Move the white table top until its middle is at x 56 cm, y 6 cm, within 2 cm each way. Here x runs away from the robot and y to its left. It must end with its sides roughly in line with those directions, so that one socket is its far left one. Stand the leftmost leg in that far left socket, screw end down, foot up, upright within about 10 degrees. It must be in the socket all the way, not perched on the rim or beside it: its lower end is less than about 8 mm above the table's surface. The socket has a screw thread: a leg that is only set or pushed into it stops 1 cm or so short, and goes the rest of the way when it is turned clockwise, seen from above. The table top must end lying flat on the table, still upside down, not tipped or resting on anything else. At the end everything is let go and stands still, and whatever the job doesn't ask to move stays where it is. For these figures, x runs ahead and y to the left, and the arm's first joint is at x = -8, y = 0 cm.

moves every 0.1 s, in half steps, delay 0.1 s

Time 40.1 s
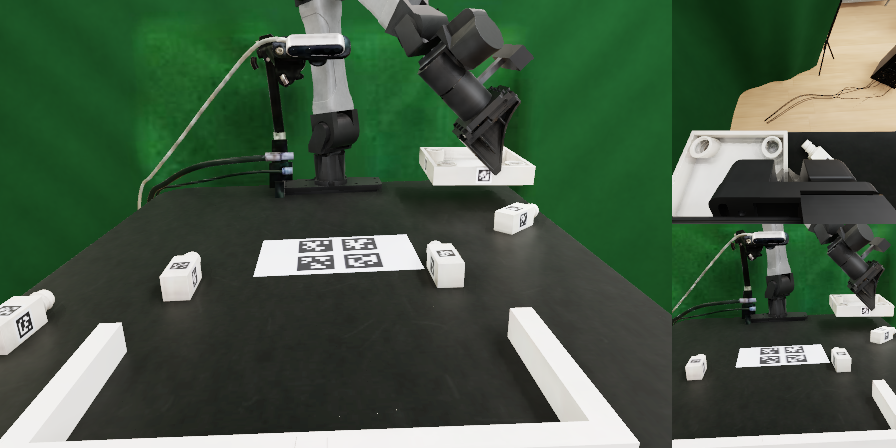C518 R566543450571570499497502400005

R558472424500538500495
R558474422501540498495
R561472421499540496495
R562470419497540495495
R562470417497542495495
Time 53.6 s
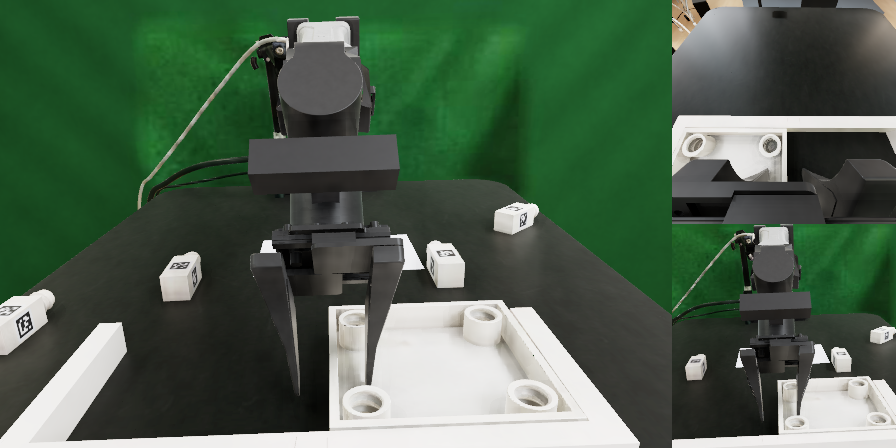C518 R500558332502572431400500497050

R558392504488504498500
R567396500485506500500
R576400497482510498500
R576404497482512498500
R604410504483510493500
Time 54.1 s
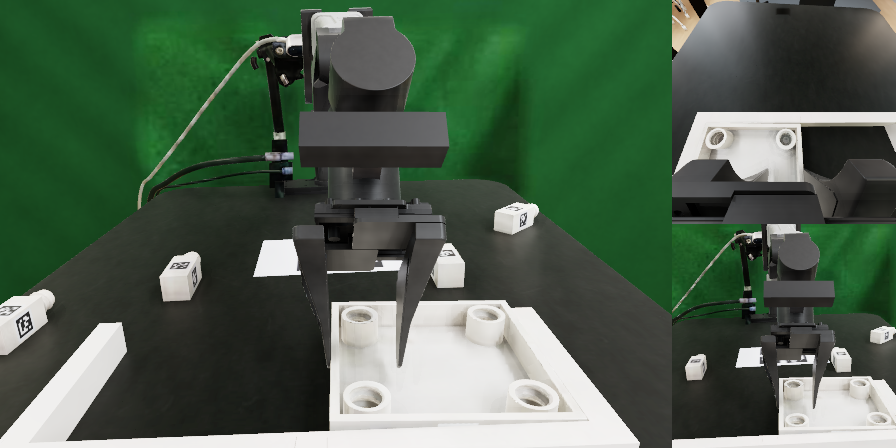C518 R506554335495573432400495501051

R604418502485504489500
R632424508486500485500
R633426505486492479500
R630426499484488476500
R630430499484482472500
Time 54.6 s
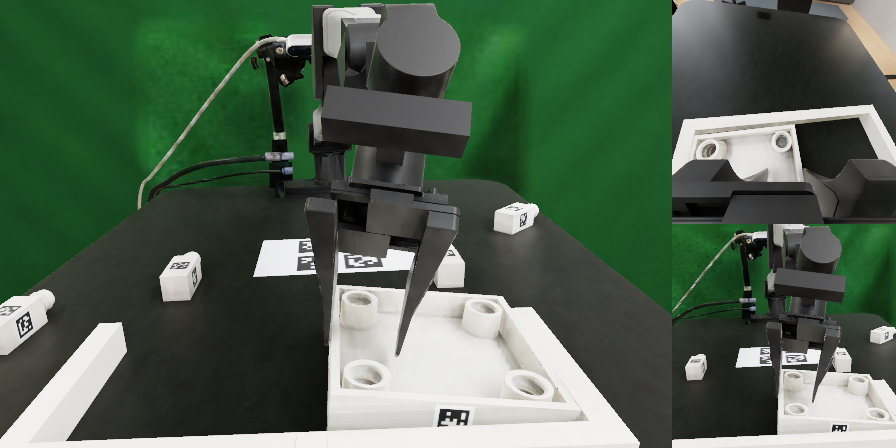C518 R506552337481572433402486512051

R633430498484480470500
R632434500486478470500
R632438500488478471500
R632440500488478471500
R632438500488478471500
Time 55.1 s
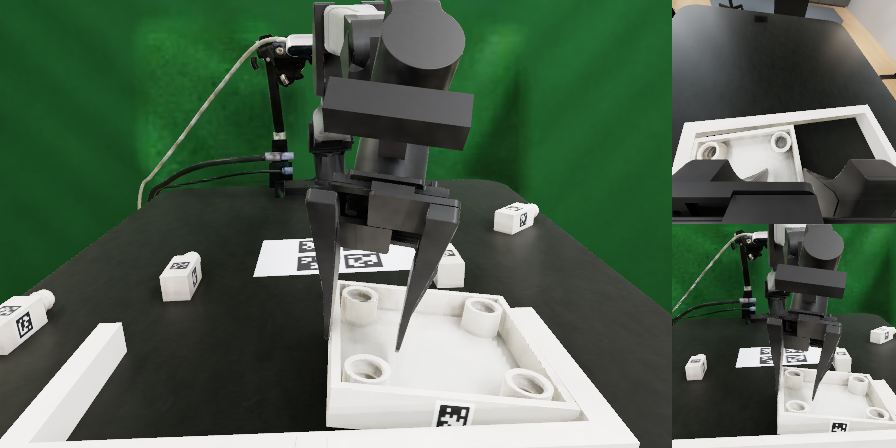C518 R506551337480571432402485514051

R631438498488478471500
R631440498487478469500
R632442496486478470500
R659448507488480471500
R659448507488478471500
R656448505487478469500
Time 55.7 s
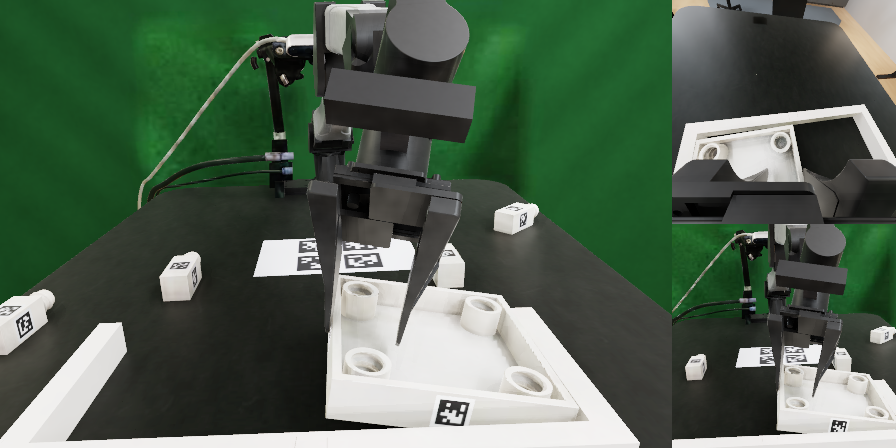C518 R506549337477570432403483517051

R656450504490474465500
R658454506490474465500
R656454504490472465500
R656458504490472465500
R656458504490472465500
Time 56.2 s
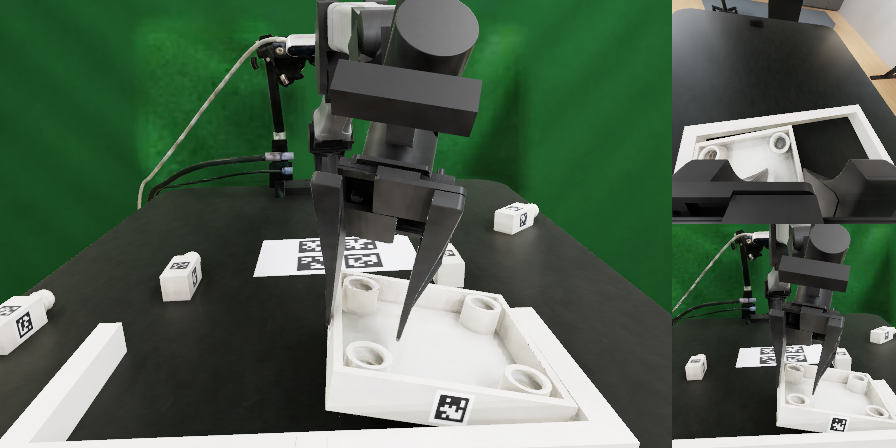C518 R506548337475569432403483518051

R656458504490472465500
R656458504490472465500
R656458504490472465500
R656458504491470463500
R656460504491470463500
R656460504493470464500
R500500500500500500500
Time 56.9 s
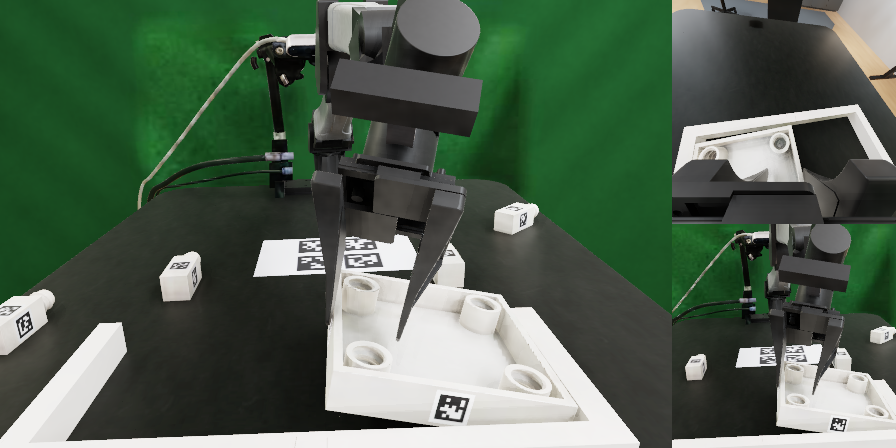C518 R506548337475569432403483518051

R500500500
R511500499
R516492497
R513482492495498496500
R507480492495500496500
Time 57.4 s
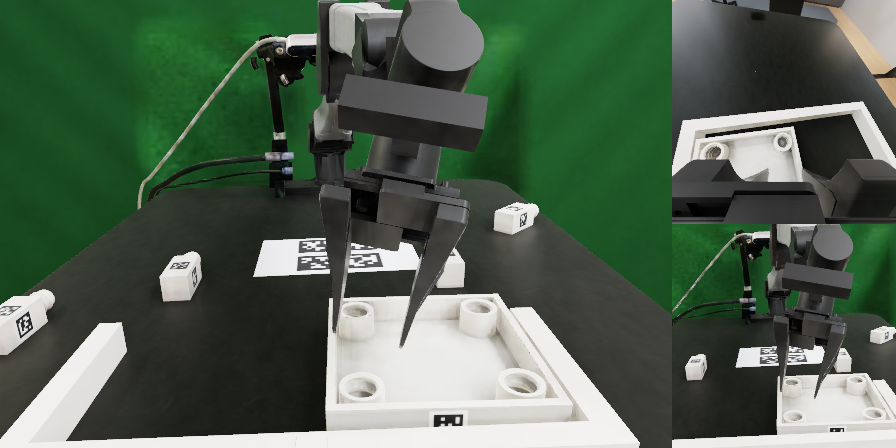C518 R507551339476571434403482517050

R503480490494500498500
R503478490492500498500
R502484492494502498500
R502488494
R501490498
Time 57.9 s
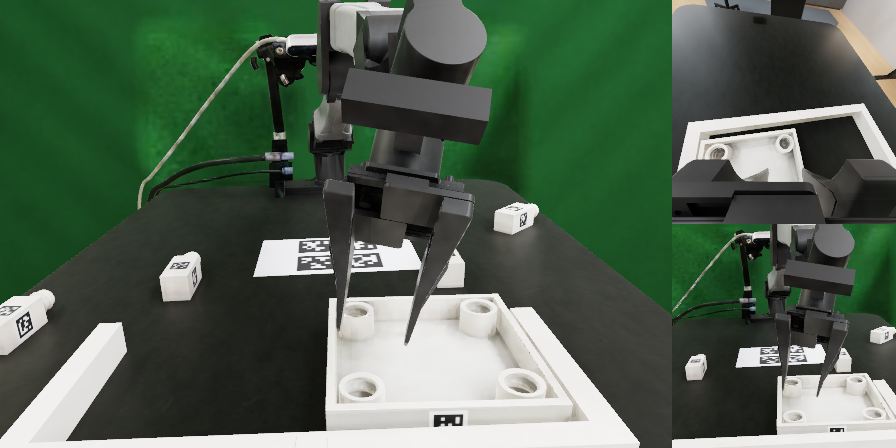C518 R508549338476570433403483516050

R501494496
R500506500
R499506502
R487500496500492494494
R476496490502484488494
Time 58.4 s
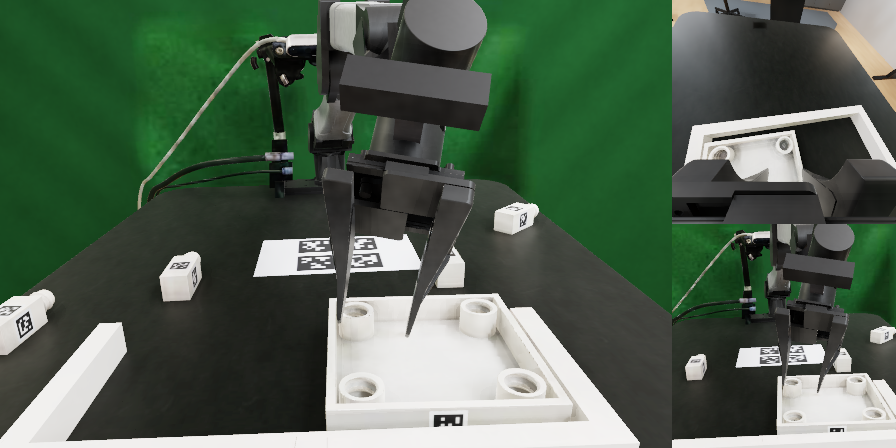C518 R508548337477569431403484517048

R466498494504476482500
R448492492503472478500
R446502493502474482500
R459514497503476484500
R484512505503480490500
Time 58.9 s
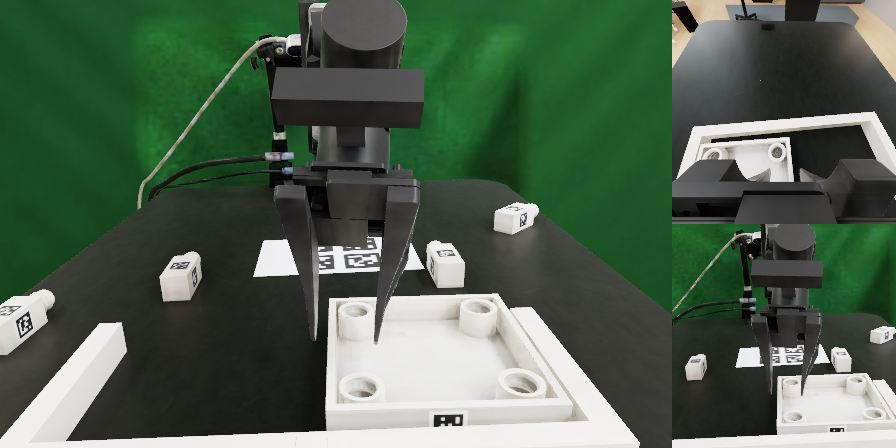C518 R500550334494571430400497506044

R498516508504486495500
R503522509505488497500
R498518508504492499500
R494514506504494501500
R491520508504496501500
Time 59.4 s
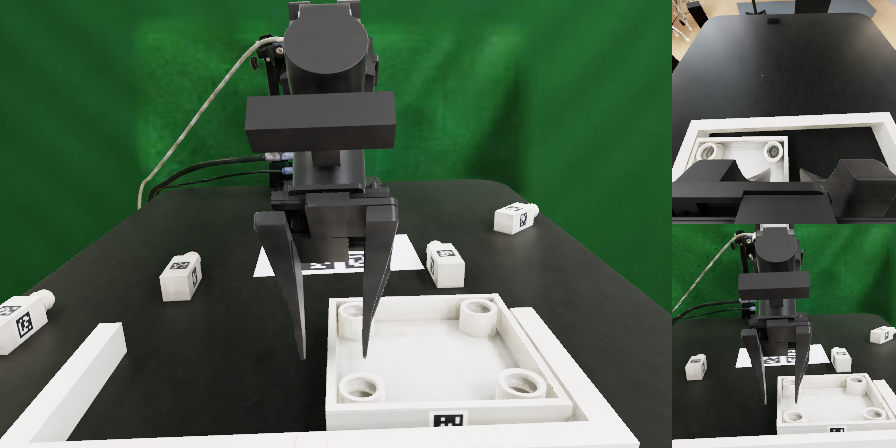C518 R500552335500572431400501501044

R491526508506496502500
R493530510508496502500
R491530510506498502500
R490534512508498502500
R490534512508498502500
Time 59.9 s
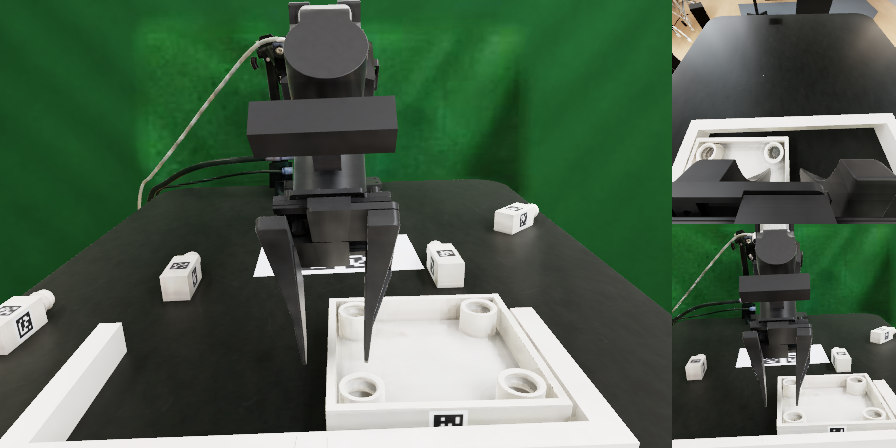C518 R501553334500572430400501501044

R490526512508498502500
R490526512508498502500
R490526512508498502500
R490526512508498502500
R490526512508498502500
R493526510506498502500
R495524509
R494514505
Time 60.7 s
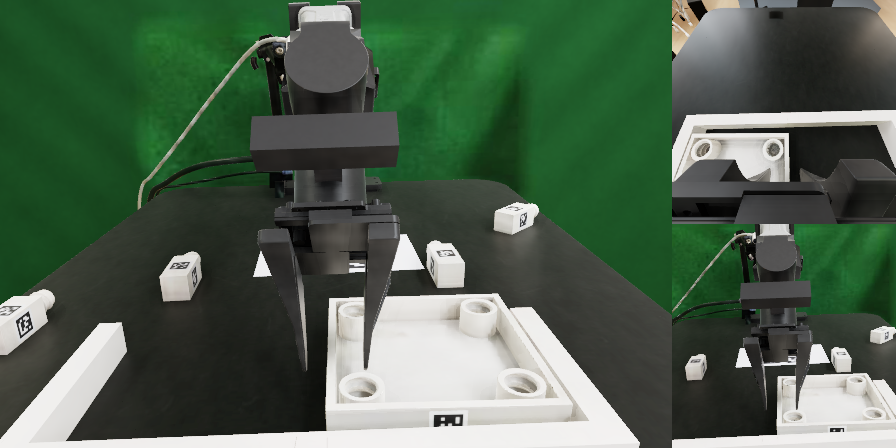C518 R500557336500574433400500500044

R495498496
R495492494
R495494496
R497494497
R498496499
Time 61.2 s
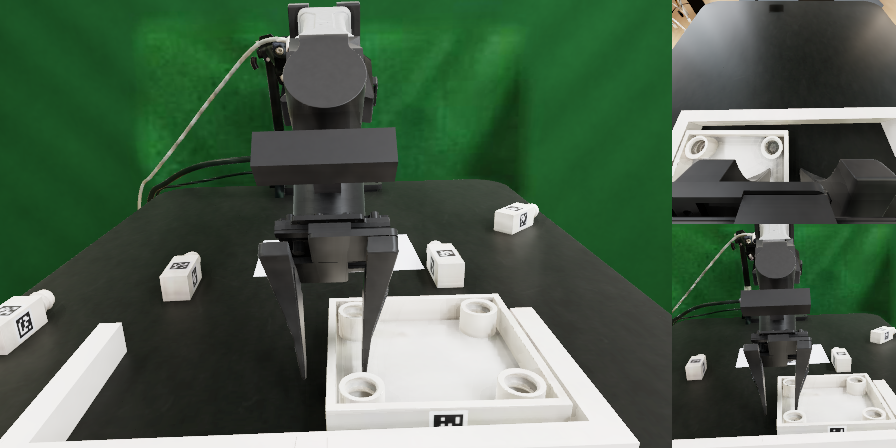C518 R500558336500574432400500499044

hold
hold
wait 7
R500498500500500500460
R500498500500500500460
R500496500500500500471
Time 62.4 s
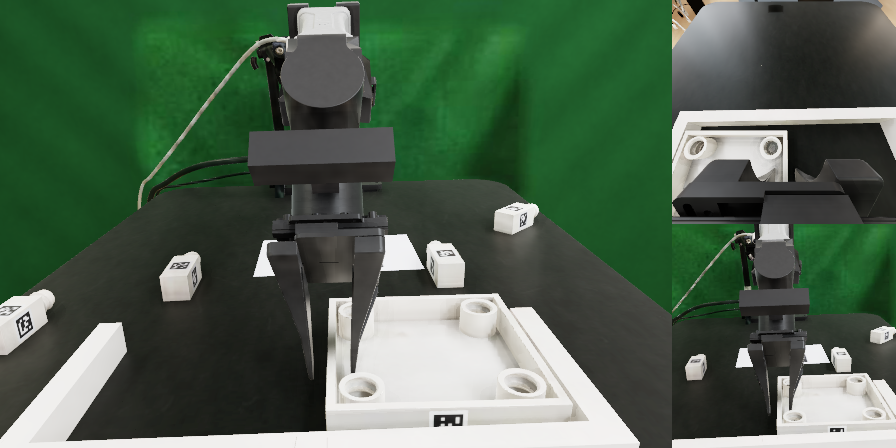C518 R500558336500574432400500499018

R500498500500500500492
hold
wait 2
R501496496
R502496492497498501496
R503494484494498500496
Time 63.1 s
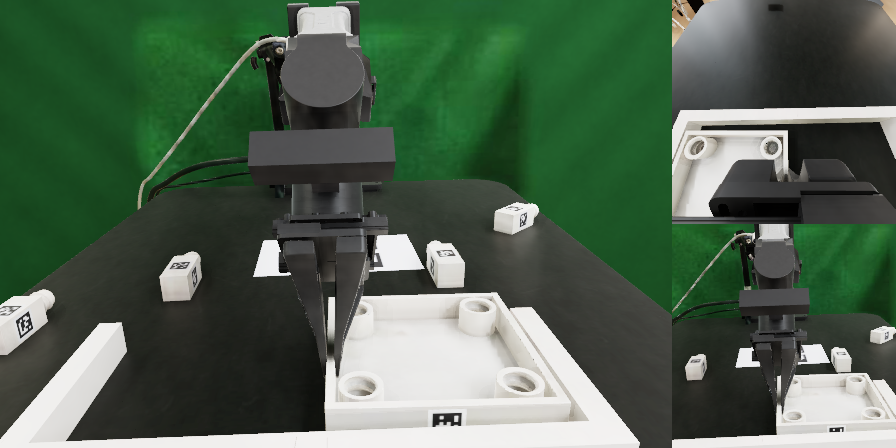C518 R500557336500575433400500499005

R505494478491498501496
R506494475491498501496
R507494473489496501496
R507492473490496499496
R508494473490496499496
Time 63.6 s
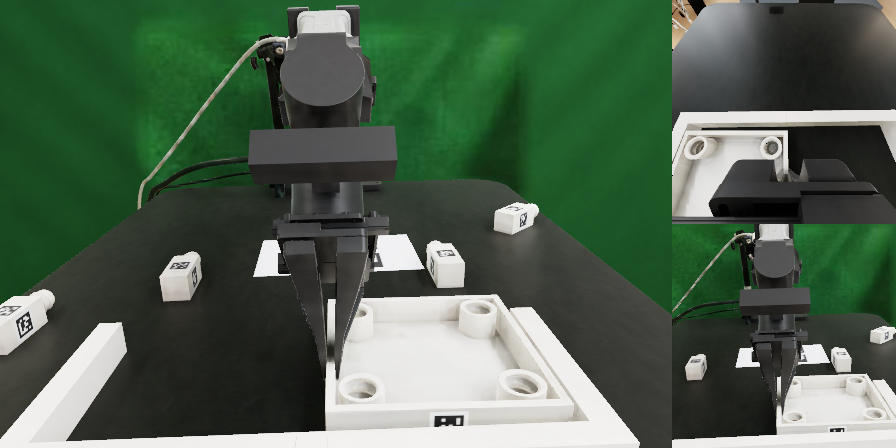C518 R500557335501573432400500499005

R507494477492498499496
R505496483494498500496
R504496487
R506496489
R506498489
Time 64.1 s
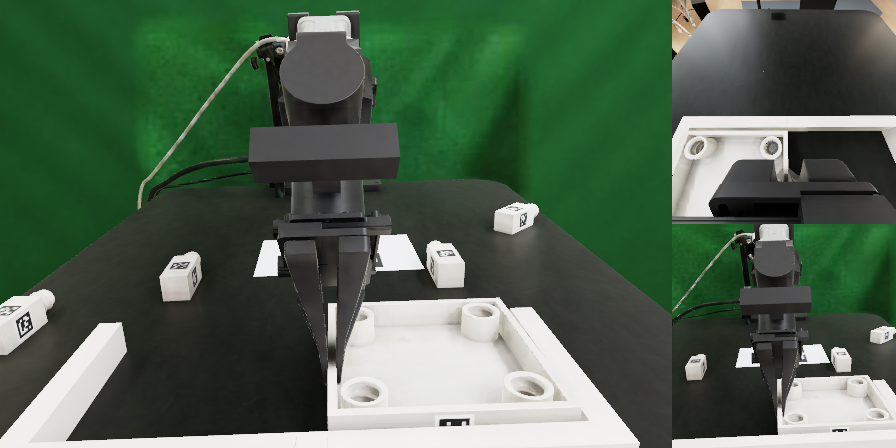C518 R500557333501572430400500498005

R506496489
R506498489
R504498493
R502498494
hold
hold
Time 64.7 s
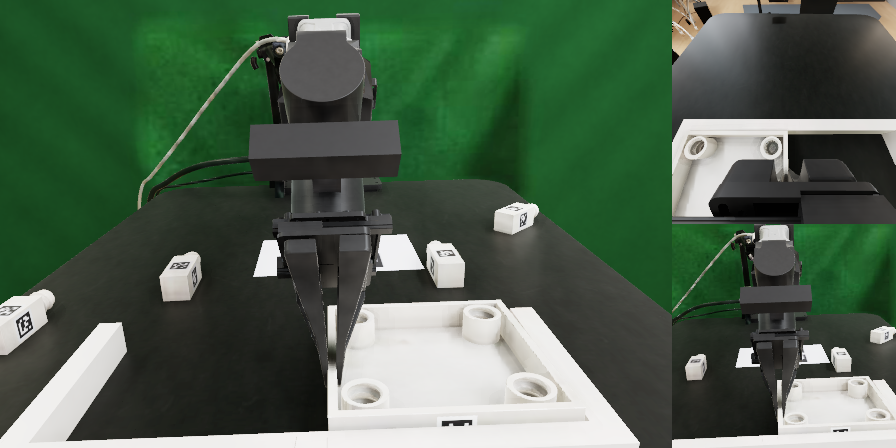C518 R500556332502570429400500497005

hold
hold
R500502500500500500540
R500502500500500500540
R499502502500500500538
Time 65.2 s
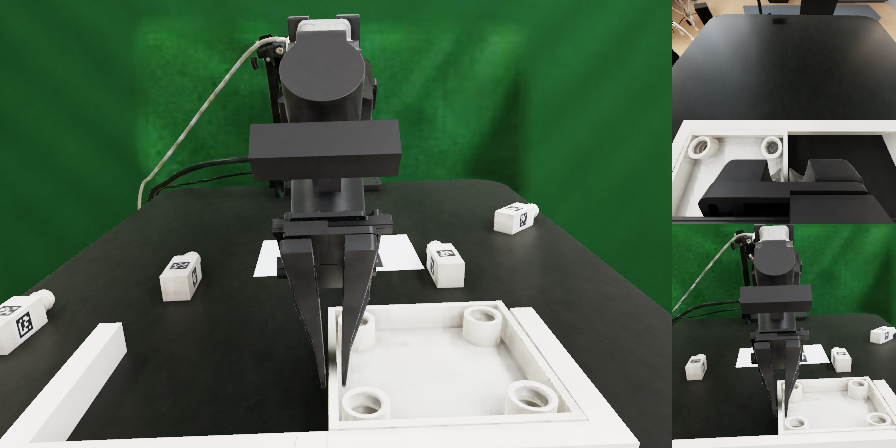C518 R500556331502570429400500497023

R499502502502500501516
R501504504
R501504504
R499506504
R500480500498500499500
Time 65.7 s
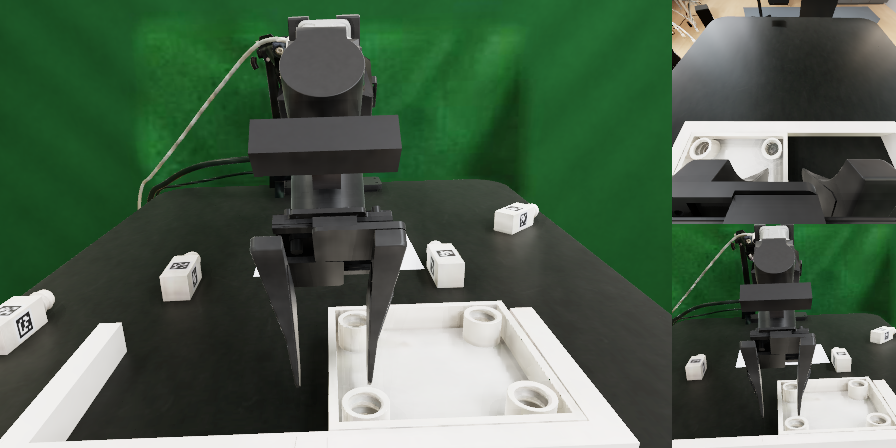C518 R500556331502570428400500497050

R501454498492500499500
R500430494487500500500
R500406494484500499500
R501408496485500500500
R501414496487500500500
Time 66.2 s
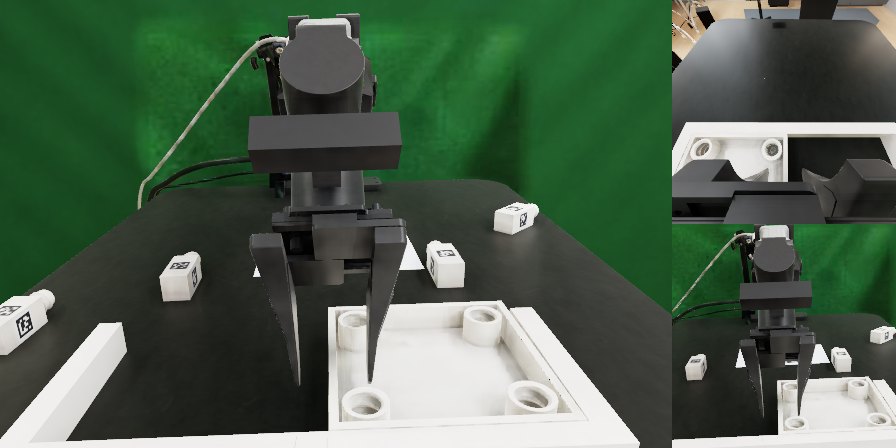C518 R500554331502569427400500497050

R501430498490500499500
R500444500492500499500
R501444498490500499500
R501444498492500499500
R501450498492500499500
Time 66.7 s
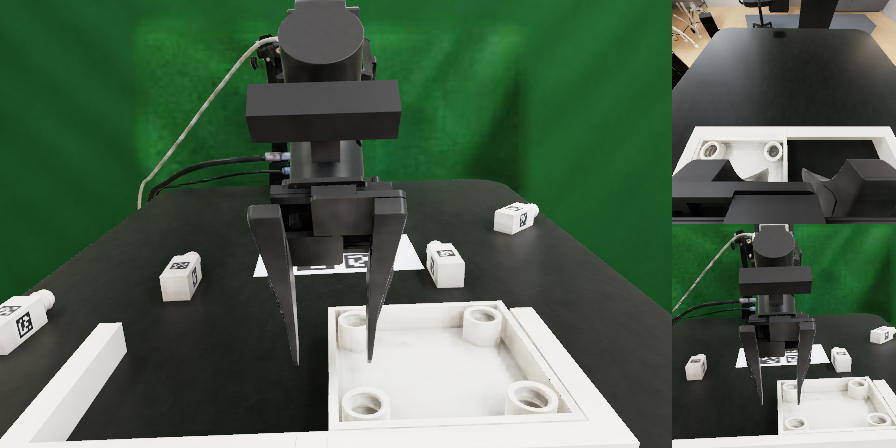C518 R500549330502567425400500497050

R501464498494500500500
R501480498
hold
R499510502
R499516502
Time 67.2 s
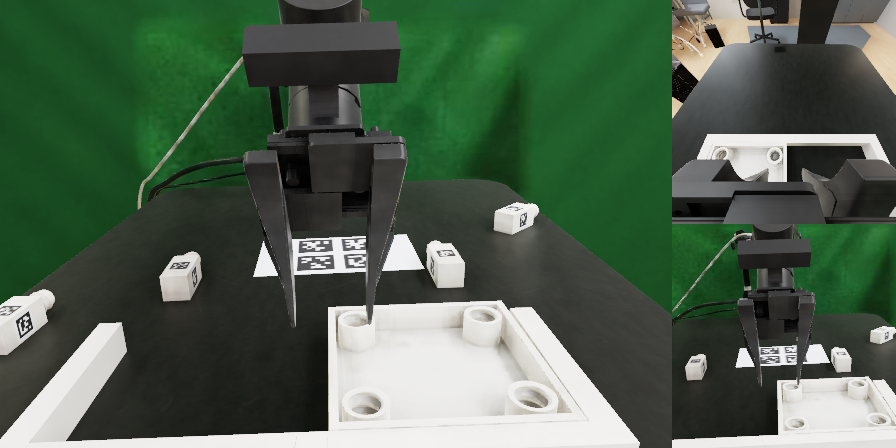C518 R500542330502564423400500497050

R499516502
R499514502
R499514502
R499510502
R500508500
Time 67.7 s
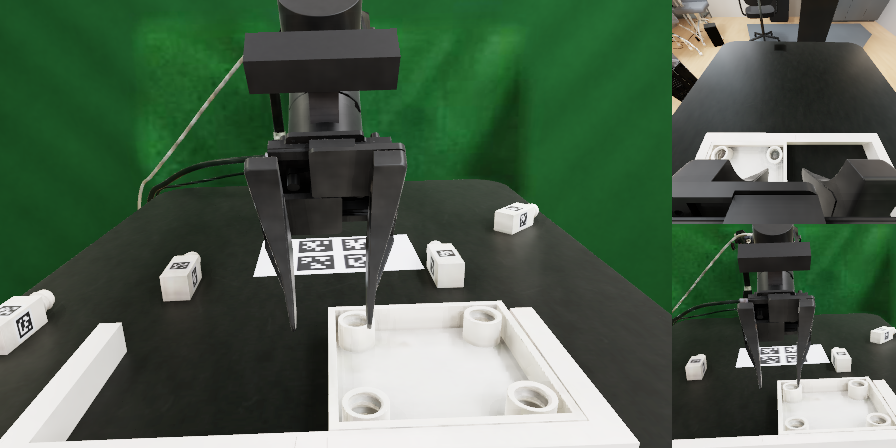C518 R500543330502564424400500497050

R500504500
hold
R521502500500502500500
R539502502
R567502507503504499500
R589502510503506499500
R581500509501508498500
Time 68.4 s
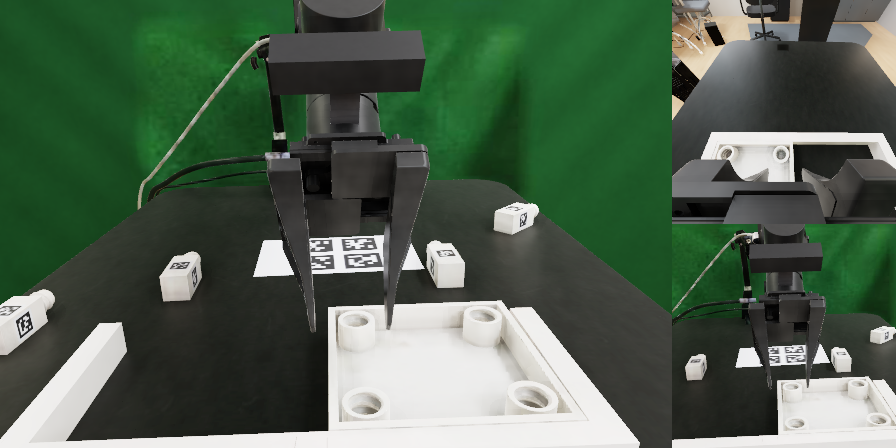C518 R506544331502565424400499497050

R577494508498510499500
R570494512498514499500
R569492514498516499500
R551494512499514497500
R556492516499512497500
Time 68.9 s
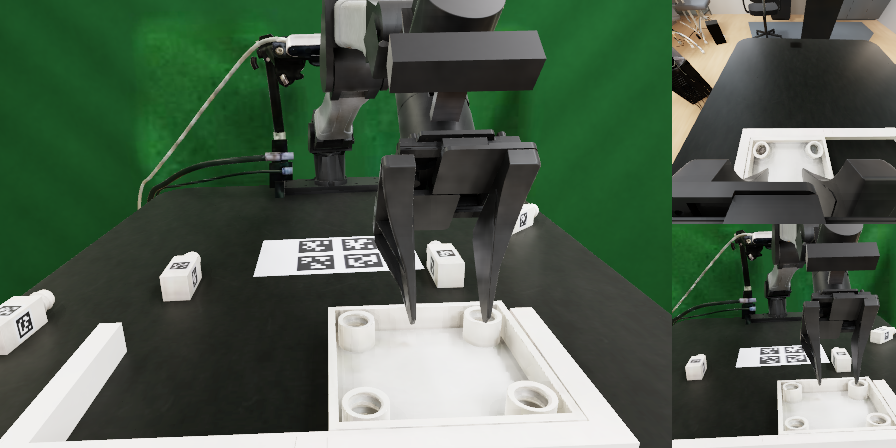C518 R523544333500565424400499499050

R560492521501514498500
R569492526500516500500
R557488518498512499500
R564482518494512498500
R562482522495514496500
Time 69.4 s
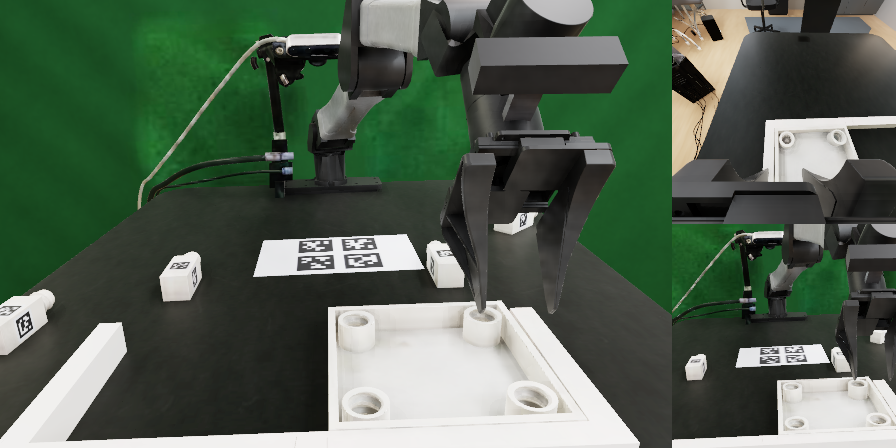C518 R538545339498566425400498502050

R564484529497516497500
R549484524496514499500
R555480530496514499500
R558478535497516497500
R562478543497518497500
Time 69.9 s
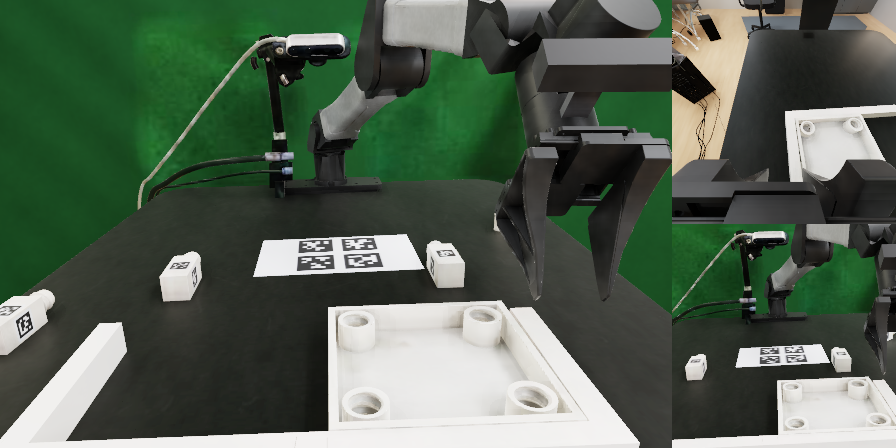C518 R549546344493568427400497506050

R550472527493514496500
R553470532491514495500
R551470539493516496500
R551472550495520496500
R542472541495516496500
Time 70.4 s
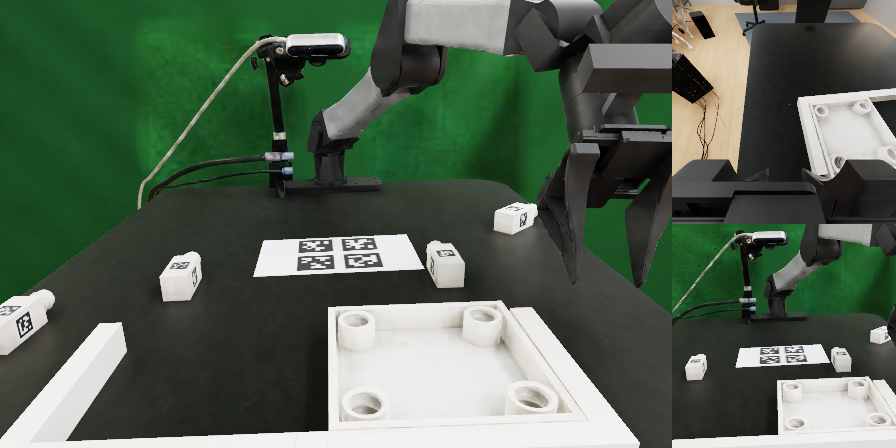C518 R560547353489568428401496512050

R547470544493516496500
R545470550495518494500
R546470559495520496500
R539468542494516494500
R540464544492516491500
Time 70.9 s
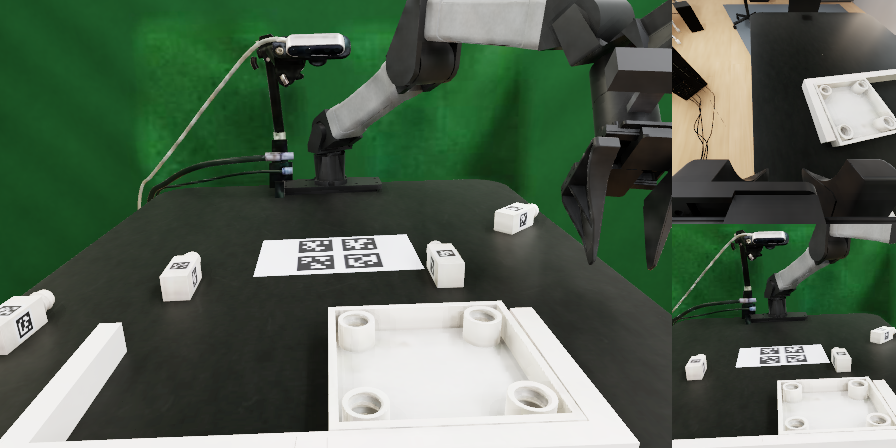C518 R570547365483570431402494518050

R534466553494518492500
R534464563494522492500
R527466548494518492500
R518474556499518489500
R500480567506522489500
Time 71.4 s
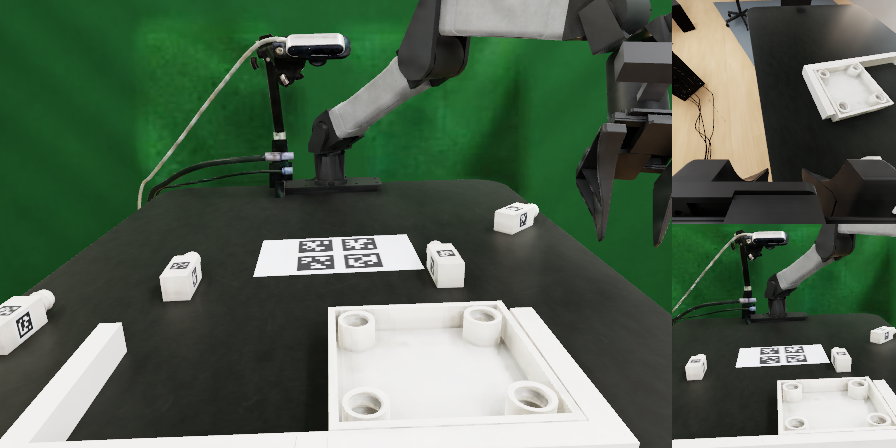C518 R577546376479571433403495524050

R491484581512526489500
R498478552504522487500
R501478555507522483500
R493482569514522481500
R487484574518522483500
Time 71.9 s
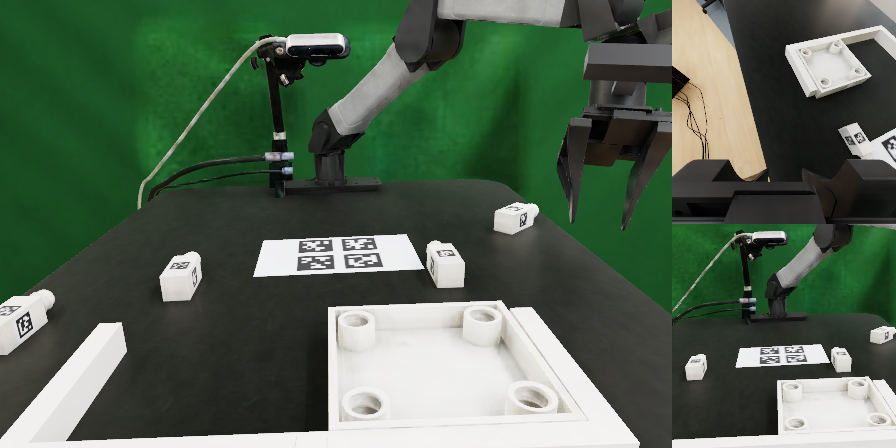C518 R573546391472578445407493537050

R494482578520524477500
R496484585522526476500
R501488576520524477500
R504490579523526474500
R504492585526528472500
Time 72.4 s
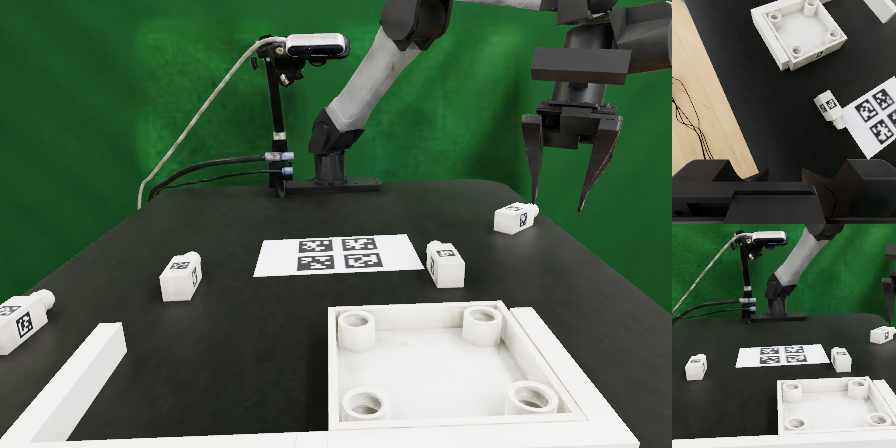C518 R569545405472588460413494549050

R506492573522524478500
R510494575523526474500
R509498578526528472500
R511496564522522476500
R516498555521522475500
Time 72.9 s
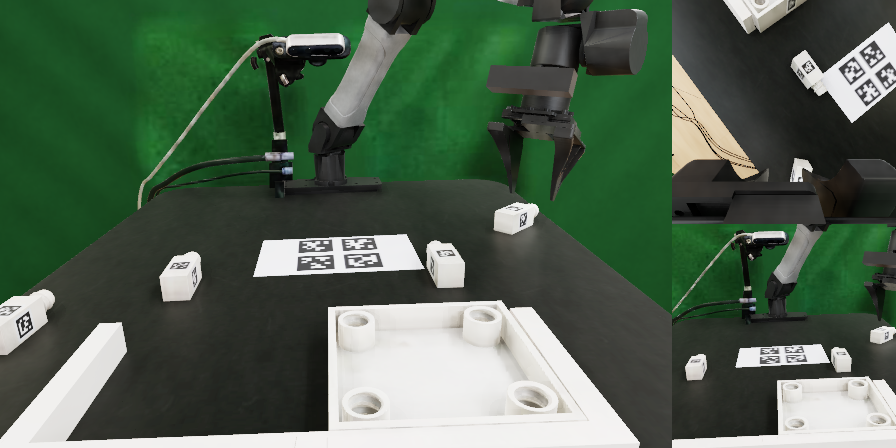C518 R567545419477595478419494559050

R515498551518522476500
R511500552520522477500
R513496538514518481500
R513494531512518481500
R513492525510516482500
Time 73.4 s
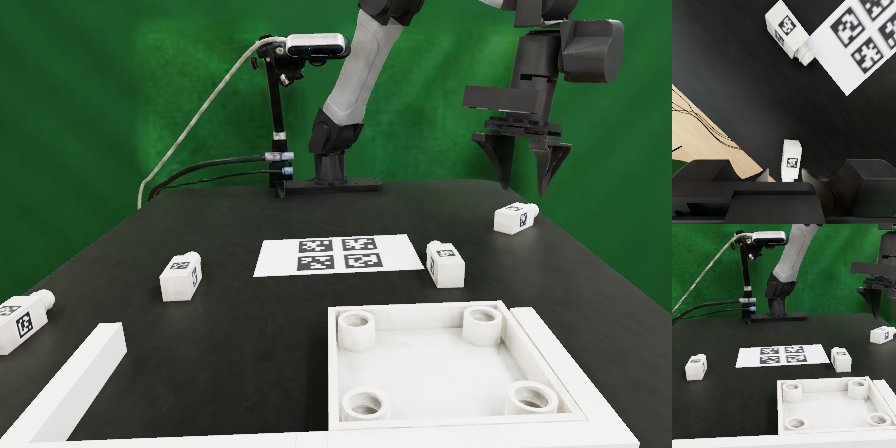C518 R568547429487599491426496567050

R509492524511516485500
R508492519509514486500
R507492517509514486500
R507492517508514488500
R506492514508514488500
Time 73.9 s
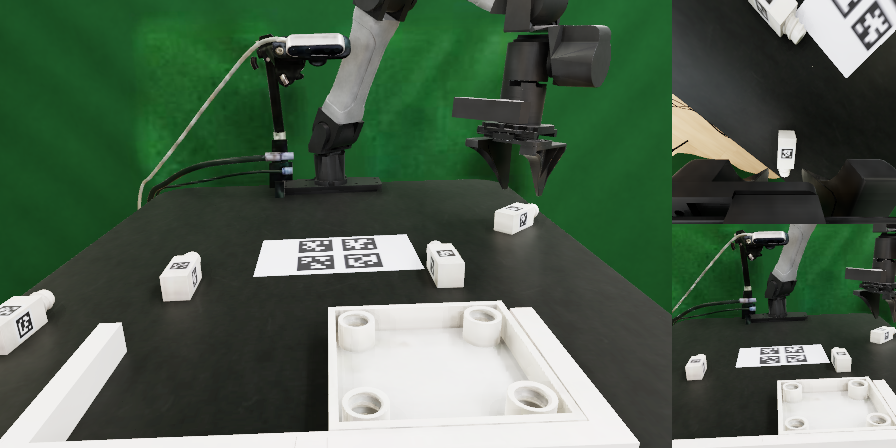C518 R569548434492600497429496570050

R506492508506512489500
R505492504504510493500
R503490499502508494500
R503490497501508496500
R501490496501506496500
